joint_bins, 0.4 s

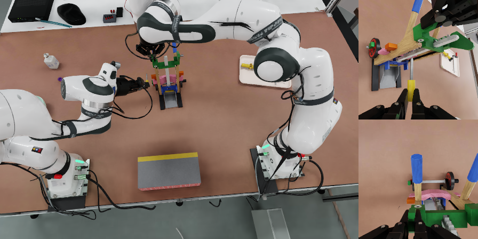R joints 42 34 18 -69 -11 102 57, 419 62 287, 1 -1 -100, 5 -100 1, 11. L joints -19 -25 -48 -151 -127 170 44, 280 99 268, 40 -68 -61, -6 -69 73, 11. Camera -264 -18 1050, 42 -2 -91, -8 -100 -1

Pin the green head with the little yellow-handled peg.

128 128 128 128 128 128 128 1 146 143 120 137 117 129 152 0
